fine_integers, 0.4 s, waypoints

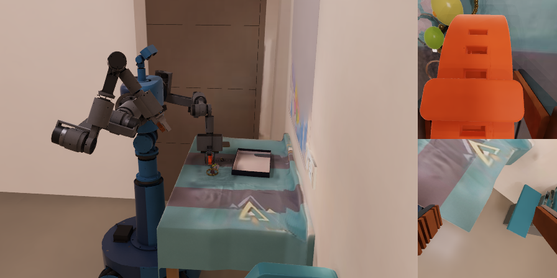R 217 -487 382, 57 0 -82, 48 -81 33, 68. L 333 55 19, 1 1 -100, -100 -5 -1, 37. Camera 517 -1776 818, -10 93 -34, 99 10 0
21672,-48706,38229,27017,8689,8399,6800,33347,5475,1934,-22653,21600,-64,3695

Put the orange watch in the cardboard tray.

21661,-48687,38225,27016,8694,8398,6800,33347,5475,1934,-22628,21634,-67,2562
